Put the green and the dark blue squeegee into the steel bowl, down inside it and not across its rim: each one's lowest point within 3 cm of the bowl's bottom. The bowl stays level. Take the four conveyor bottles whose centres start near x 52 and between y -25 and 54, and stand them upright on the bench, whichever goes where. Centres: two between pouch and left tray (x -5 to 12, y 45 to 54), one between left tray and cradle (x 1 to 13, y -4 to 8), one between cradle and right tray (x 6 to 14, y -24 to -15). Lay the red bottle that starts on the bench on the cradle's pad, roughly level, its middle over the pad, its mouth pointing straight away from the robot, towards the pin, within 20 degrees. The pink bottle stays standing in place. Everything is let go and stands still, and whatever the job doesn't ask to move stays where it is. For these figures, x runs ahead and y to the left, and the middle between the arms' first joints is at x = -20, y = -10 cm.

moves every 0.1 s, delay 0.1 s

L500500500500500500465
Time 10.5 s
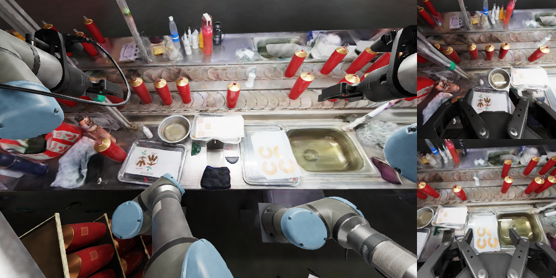C564 R595589326501587549600500498088 L412590334502587549600499498087

L500500500500500500465
L500500500500500500465
L500500500500500500480
L500500500500500500494
hold
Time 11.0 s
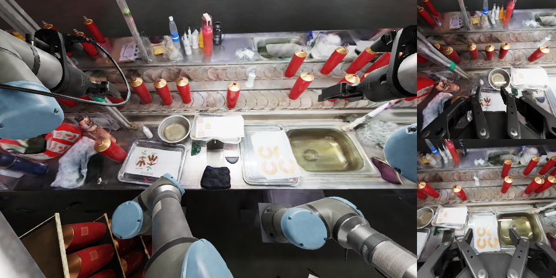C564 R595589326501587549600500498088 L412590334502587549600499498052

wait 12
L502501501
L507506505499503500500
L515513510497507500500
L524521516496512500500
L534528520495515500500
L544534522494518501500
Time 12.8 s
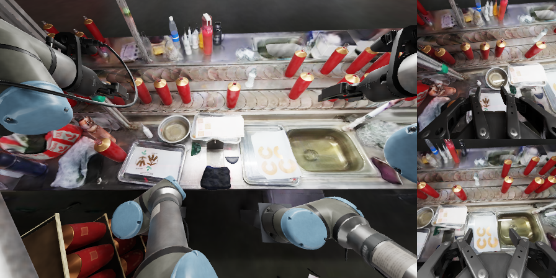C564 R595589326501587549600500498088 L418595338507589545599498488052

L554540522493520502500
L565546519492523503500
L575552515492525503500
L583556507491526504500
L589559499492527505500
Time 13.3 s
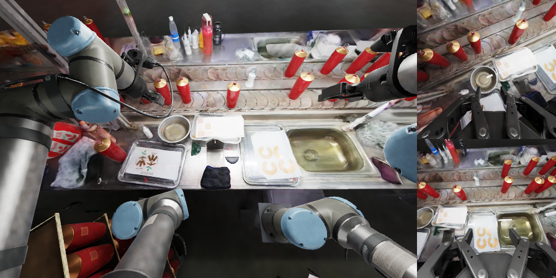C564 R595589326501587549600500498088 L446615346517594531589499455052

L593561488492527506500
L594562478493528507500
L592562468494527507500
L587560459495526507500
L579558452496525507500
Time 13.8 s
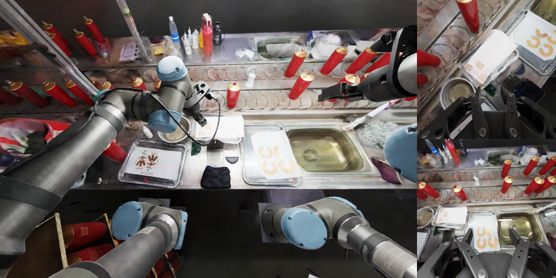C564 R595589326501587549600500498088 L488642338516598512562499422052

L569553448496523508500
L559549448497521507500
L548542451498518506500
L537534457499515505500
L526525467499511504500
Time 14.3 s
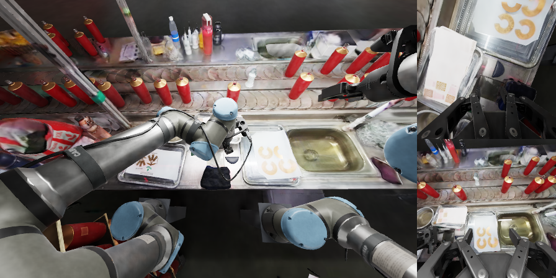C564 R595589326501587549600500498088 L516665316509600503533500406052

L515515479500507502500
L506507491500503501500
L501502497
hold
hold
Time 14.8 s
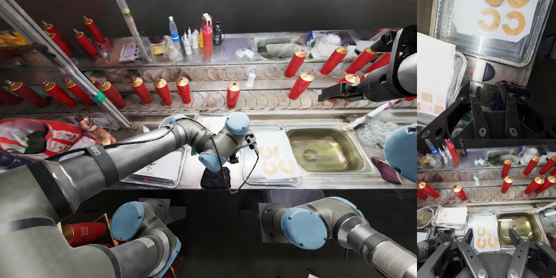C564 R595589326501587549600500498088 L521670308506600502525500403052

hold
L505513502499504501500
L514544505496513503500
L521572506494521505500
L518569504494520505500
L509538501497511503500
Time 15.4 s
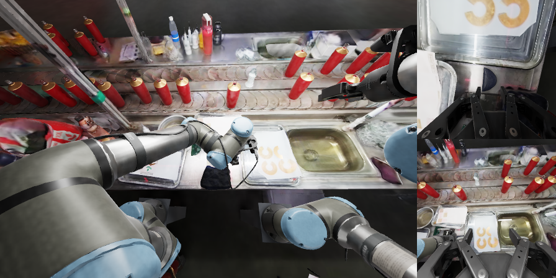C564 R595589326501587549600500498088 L526686310501600496508496400052

L503510501499503501500
hold
hold
hold
hold
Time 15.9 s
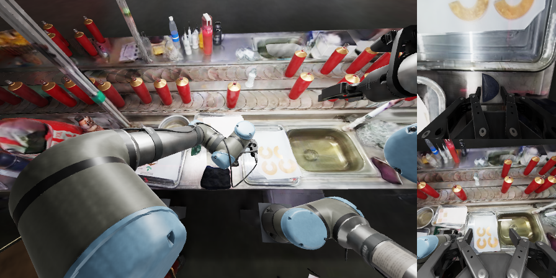C564 R595589326501587549600500498088 L527692310499600494503494400052

L501501500
L501502500
L501503500
L501503500
L500503500
L500503500
L499503499
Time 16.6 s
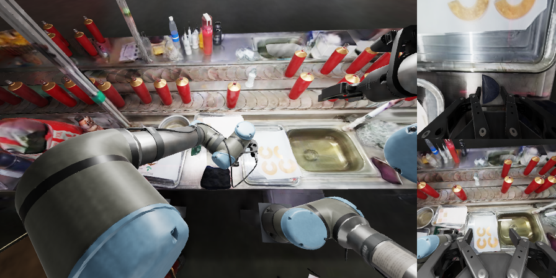C564 R595589326501587549600500498088 L528693310499600495503495400052

L499503499
L499502499
hold
L500502500
L500502500
L500502500
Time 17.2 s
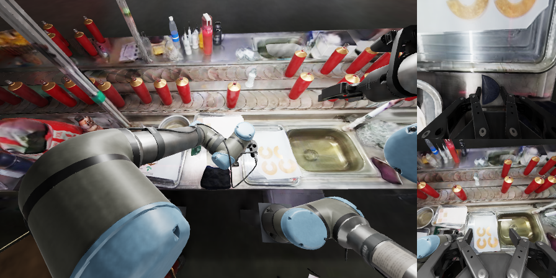C564 R595589326501587549600500498088 L528694310499600494503494400052

hold
L500501500
L500502500
L500502499
L500500500
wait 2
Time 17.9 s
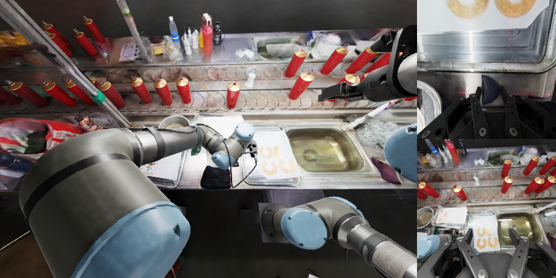C564 R595589326501587549600500498088 L528695310499600494503494400052

L500499500
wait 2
L500499501
L500499501500500500460
L500499501500500500460
L501497501500500500460
L500494501500500500460
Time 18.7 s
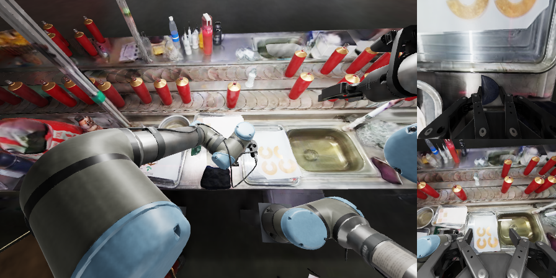C564 R595589326501587549600500498088 L528694310499600494502494400045

L501495501501500499460
L500495501501500499460
L500498501
hold
hold
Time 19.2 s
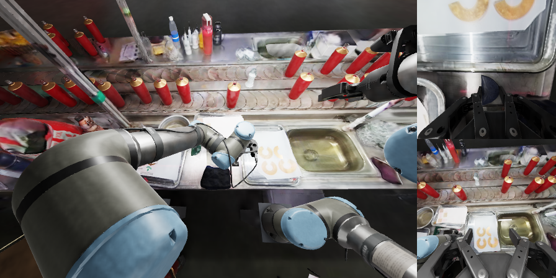C564 R595589326501587549600500498088 L528693310500600495502495400045

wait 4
L496489500
L492478500
L482460502500496501490
L476451503500491501490
L470444506500487501490
L468446506500487501490
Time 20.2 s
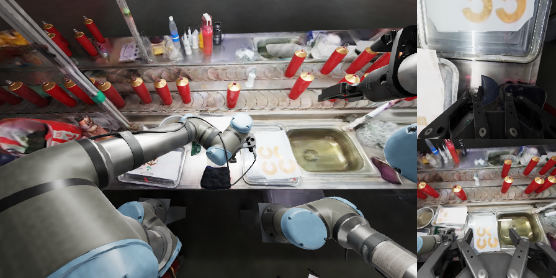C564 R595589326501587549600500498088 L521678311500600495509495401045

L463449509500487501490
L460451510500486501490
L461460511500487500490
L465467511500489500490
L479482507500494500490
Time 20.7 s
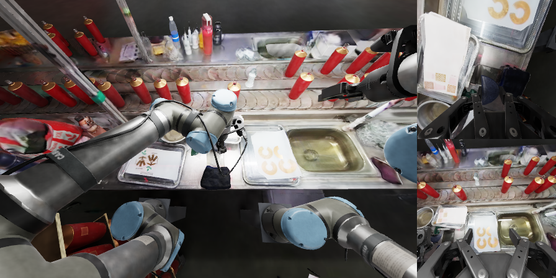C564 R595589326501587549600500498088 L504657315500600494530495405045

L491492503
hold
hold
L493504511501495501490
L472513537501480501490
L441526568500461502490
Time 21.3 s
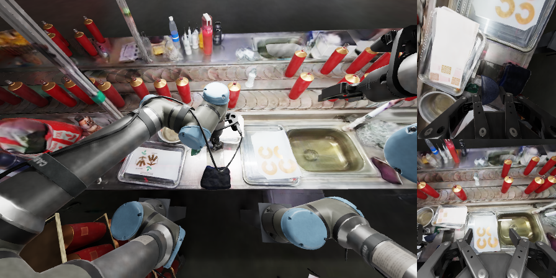C564 R595589326501587549600500498088 L499654318500600495537495407045

L411537585500447502490
L396540582499444503490
L399537565500450503490
L427526540499466502490
L465512517500484501490
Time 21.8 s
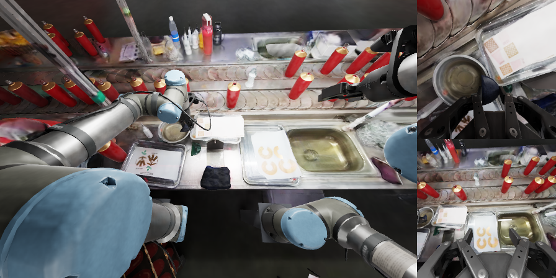C564 R595589326501587549600500498088 L460669351500600495591498458045

L491504503500496500490
hold
hold
hold
hold
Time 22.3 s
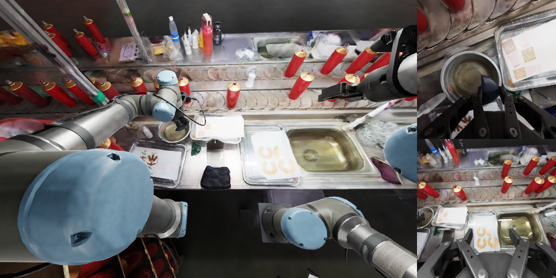C564 R595589326501587549600500498088 L454671353500600495594498466045

L491514504500494501490
L471546511500482501490
L453574512499471502490
L456569507499473501490
L477537501499485501490
L493511500500496500490
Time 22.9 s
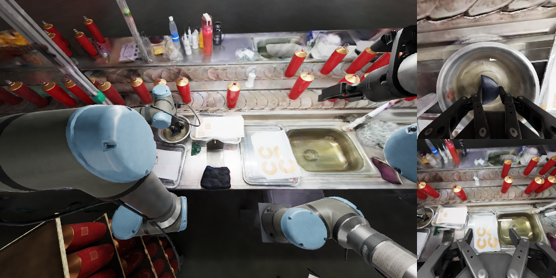C564 R595589326501587549600500498088 L441693357500600495600500495045

hold
hold
hold
hold
L500500500500500500522
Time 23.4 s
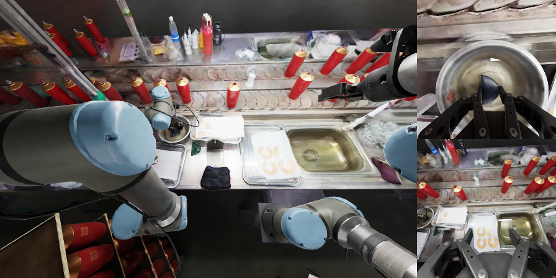C564 R595589326501587549600500498088 L440694357500600495600500497045

L500500500500500500522
L500500500500500500522
L500500500500500500517
L500500500500500500505
hold
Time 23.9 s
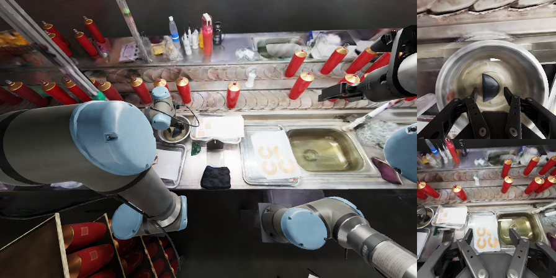C564 R595589326501587549600500498088 L440694357500600495600500497067

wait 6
L501493499
L502485498
L508473496506502499500
L514466494511505498500
L520465489515507498500
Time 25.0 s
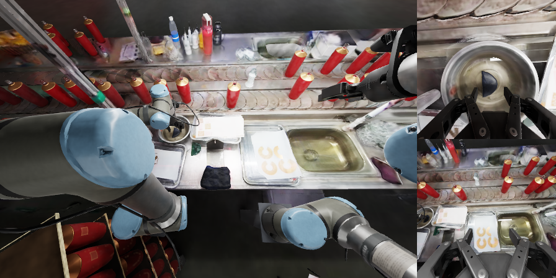C564 R595589326501587549600500498088 L441688355501600498600499496067

L522467487515507498500
L522473487513506498500
L520476489511506498500
L512487494506504499500
L506494497503502499500
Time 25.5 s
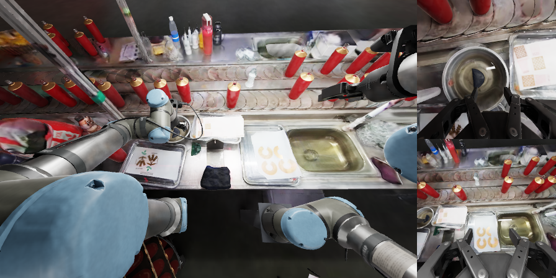C564 R595589326501587549600500498088 L450675350505598518599498486067

hold
hold
hold
hold
L509500494502500500500
L530501476506502500500
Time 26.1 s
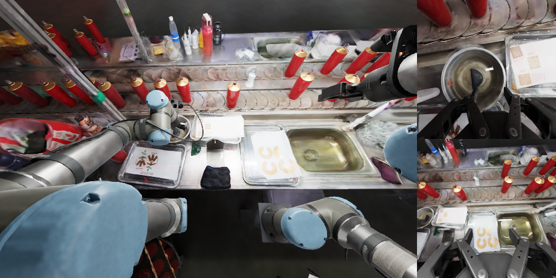C564 R595589326501587549600500498088 L451675350505598519599498485067

L554503452510505500500
L564504435513507499500
L556504433512506497500
L537503450509504497500
L517501475504502499500
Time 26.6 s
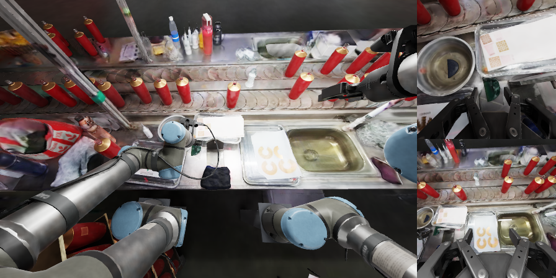C564 R595589326501587549600500498088 L473676327509594534597498477067

L504501494
hold
hold
hold
L500505503
L499517509
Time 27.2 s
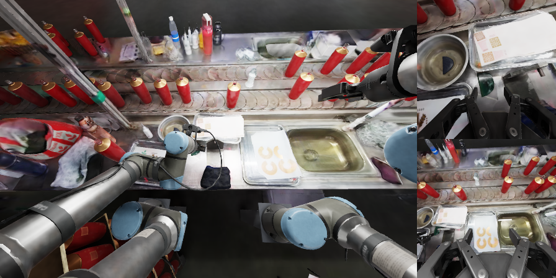C564 R595589326501587549600500498088 L476677324510593536597499476067

L498532515
L497542516
L497541513
L497530508
L498515503
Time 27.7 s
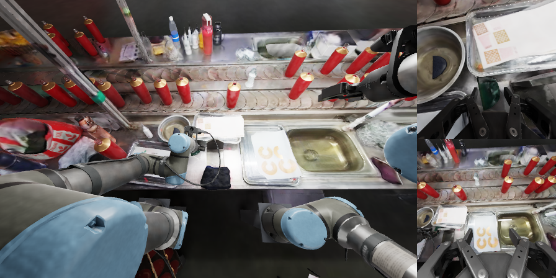C564 R595589326501587549600500498088 L475691330510593536597499476067

L500504500
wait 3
L500501500
L500502501
L501502502
L501502502
